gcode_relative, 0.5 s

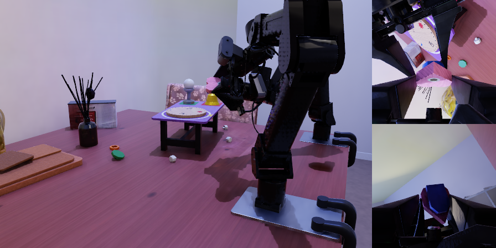R 240 120 234, 40 89 20, -50 40 -77, 51. L 232 138 243, 81 -14 -57, -33 70 -63, 51. Camera -182 944 362, 52 -81 -25, -84 -54 0

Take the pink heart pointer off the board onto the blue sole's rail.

T1 G91 G1 X3.0 Y-0.9 Z-3.4 A-0.5 B0.3 C-0.3 S35.1
T2 G91 G1 X1.2 Y-2.0 Z7.3 A-1.0 B-1.3 C-0.3 S11.4
